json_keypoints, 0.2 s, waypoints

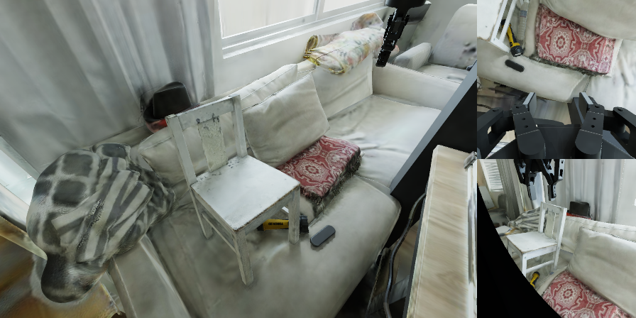R 289 203 625, 0 0 -100, 13 -99 0, 54. Camera 228 880 825, 48 -54 -69, -79 -61 -6
{"arm": {"points": [289.2, 202.4, 745.4, 284.0, 239.6, 625.6, 293.4, 166.2, 625.2]}}

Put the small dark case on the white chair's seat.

{"arm": {"points": [274.0, 253.7, 646.4, 260.1, 288.5, 526.5, 286.3, 219.3, 526.2]}}
